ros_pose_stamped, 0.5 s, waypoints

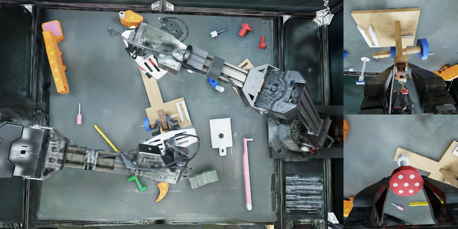R 199 49 125, 0 1 -100, -77 -63 -1, 51. L 28 -8 114, 49 13 -86, -30 95 -2, 22. Camera 10 10 846, 5 -6 -100, 1 -100 6
right_pose: {position: {x: 0.1987, y: 0.0495, z: 0.1252}, orientation: {x: -0.904, y: 0.428, z: 0.001, w: 0.007}}
right_gripper: {position: 0.0506}
left_pose: {position: {x: 0.0284, y: -0.0078, z: 0.1136}, orientation: {x: -0.148, y: 0.954, z: 0.030, w: 0.259}}
left_gripper: {position: 0.0219}

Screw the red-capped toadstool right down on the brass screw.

right_pose: {position: {x: 0.1998, y: 0.0480, z: 0.1217}, orientation: {x: -0.653, y: 0.757, z: 0.002, w: 0.007}}
right_gripper: {position: 0.0471}
left_pose: {position: {x: 0.0305, y: -0.0068, z: 0.1074}, orientation: {x: -0.149, y: 0.954, z: 0.041, w: 0.256}}
left_gripper: {position: 0.0000}
